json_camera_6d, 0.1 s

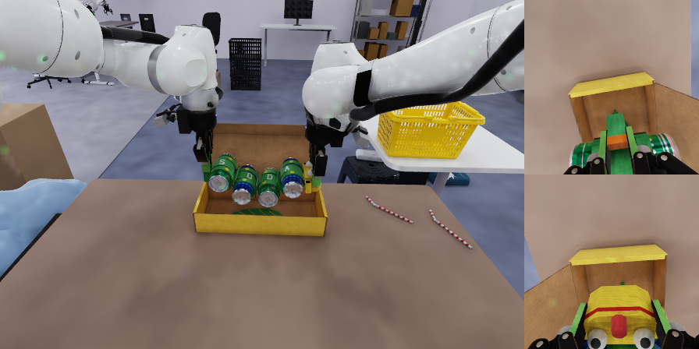R 145 4 818, -2 84 54, -4 54 -84, 75. L -152 -27 813, 0 85 53, 4 -53 85, 24. Camera 595, 1 -84 -54
{"right": {"position": [0.145, 0.004, 0.818], "rotation": [0.999, 0.040, -0.022, -0.040, 0.535, -0.844], "gripper": 0.075}, "left": {"position": [-0.152, -0.027, 0.813], "rotation": [-0.999, -0.025, 0.036, 0.044, -0.530, 0.847], "gripper": 0.024}}

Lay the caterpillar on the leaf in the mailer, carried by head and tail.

{"right": {"position": [0.149, 0.004, 0.820], "rotation": [0.999, 0.033, -0.028, -0.041, 0.537, -0.842], "gripper": 0.035}, "left": {"position": [-0.156, -0.027, 0.815], "rotation": [-0.999, -0.032, 0.030, 0.042, -0.533, 0.845], "gripper": 0.000}}
